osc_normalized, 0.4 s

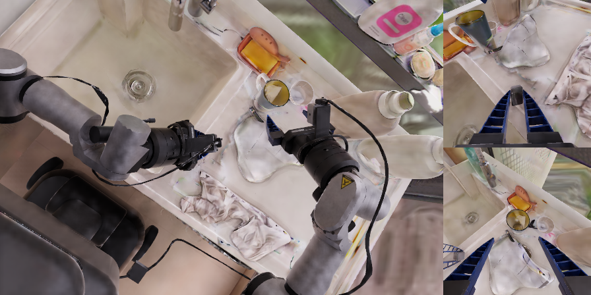R 545 -278 146, 46 48 -75, 72 -69 0, 98. L 376 -161 46, 50 -54 -68, -73 -69 1, 26. Camera 245 -72 848, 18 -16 -97, 58 -78 24

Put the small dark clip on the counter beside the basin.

[0.000, 0.000, 0.000, 0.000, 0.000, 0.000, -0.92, -0.009, -0.072, -0.125, 0.009, -0.011, -0.026, 0.82]
